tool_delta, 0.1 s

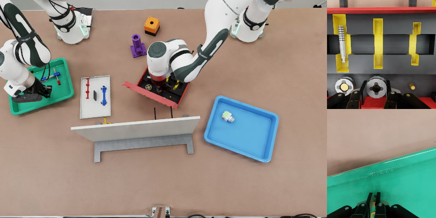R -642 1018 439, 0 100 0, -99 0 -11, 10. L -35 1004 466, 0 100 0, 90 0 -43, 36. Camera 1043, -1 94 33, 100 1 0

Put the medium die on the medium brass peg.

R500500500500500500490 L495502500500500500464
